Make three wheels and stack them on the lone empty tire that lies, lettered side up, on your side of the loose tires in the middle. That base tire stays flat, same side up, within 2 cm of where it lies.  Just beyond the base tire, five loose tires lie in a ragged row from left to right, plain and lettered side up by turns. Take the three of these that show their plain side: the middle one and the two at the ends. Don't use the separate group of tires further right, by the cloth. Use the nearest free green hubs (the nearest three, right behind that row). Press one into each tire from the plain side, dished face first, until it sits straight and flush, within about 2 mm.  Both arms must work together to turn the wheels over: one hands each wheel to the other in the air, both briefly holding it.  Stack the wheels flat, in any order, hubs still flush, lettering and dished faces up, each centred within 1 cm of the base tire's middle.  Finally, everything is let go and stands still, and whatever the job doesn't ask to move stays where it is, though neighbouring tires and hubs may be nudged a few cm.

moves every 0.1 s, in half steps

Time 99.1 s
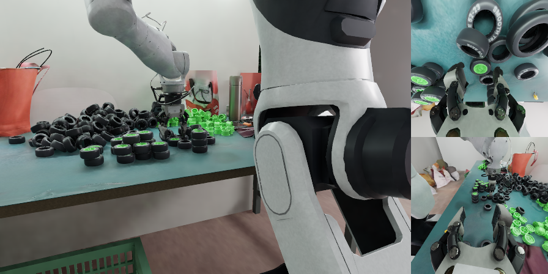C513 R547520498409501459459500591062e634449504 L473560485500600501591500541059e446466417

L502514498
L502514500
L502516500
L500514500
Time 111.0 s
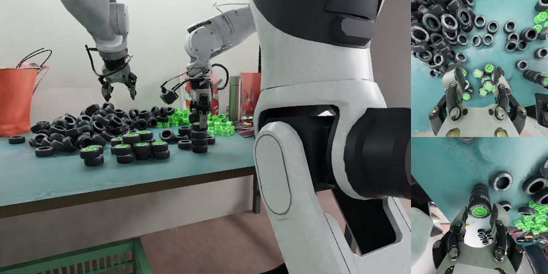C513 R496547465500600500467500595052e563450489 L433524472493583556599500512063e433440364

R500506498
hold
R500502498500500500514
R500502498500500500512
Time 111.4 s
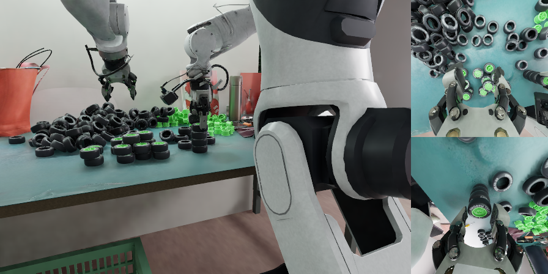C513 R496547465501600500468500595058e563450488 L433524472493583556599500512063e433440364

R500502498500500500509
hold
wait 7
R500488500
R500476500
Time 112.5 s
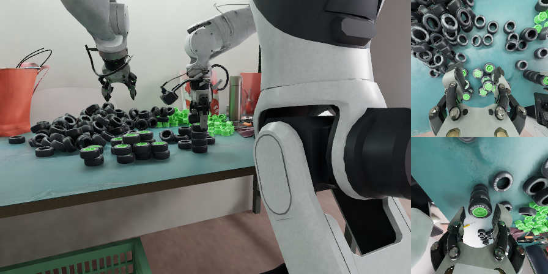C513 R496546464501600500468500595062e563449489 L433524472493583556599500512063e433440364

R502448504
R507426512
R533430542
R561446568
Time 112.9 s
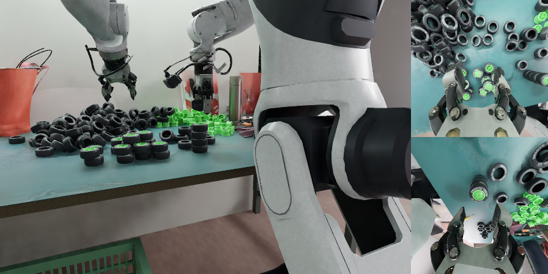C513 R501535469500600500467500595062e569443495 L433524472493583556599500512063e433440364

R580462587
R580466583
R580468583
R580468585
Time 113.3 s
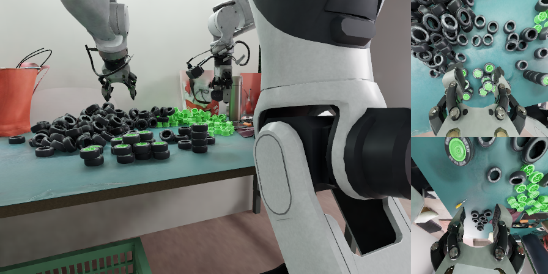C513 R517528485501600500467501594062e586436505 L433524472493583556599500512063e433440364

R580470585
R580470585
R578470581
R573472577
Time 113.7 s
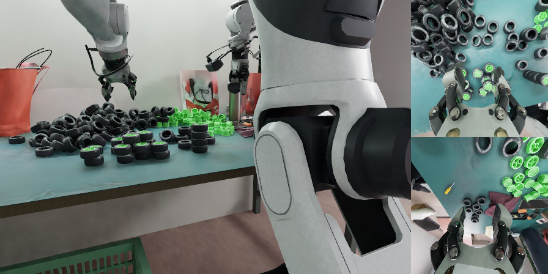C513 R532523501501600500467501594062e604430509 L433524472493583556599500512063e433440364

R558478562
R547482551
R532486532
R522490523
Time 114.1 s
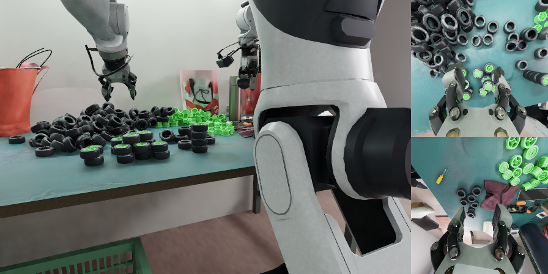C513 R541520510501600500468500595062e613428509 L433524472493583556599500512063e433440364

R509494509
R504498504
hold
hold
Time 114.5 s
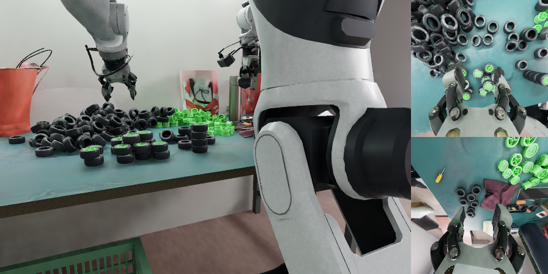C513 R541520510500600500468500595062e614427509 L433524472493583556599500512063e433440364

hold
hold
hold
hold
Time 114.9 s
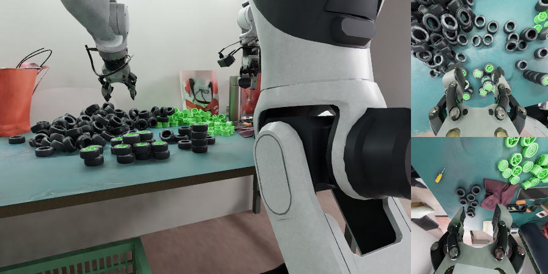C513 R541519511500600500468500595062e614427509 L433524472493583556599500512063e433440364

hold
hold
hold
hold
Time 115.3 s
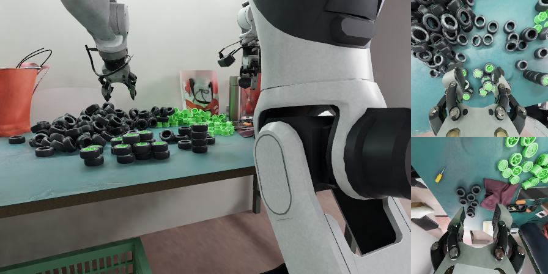C513 R541519511500600500468500595062e614427509 L433524472493583556599500512063e433440364

hold
hold
hold
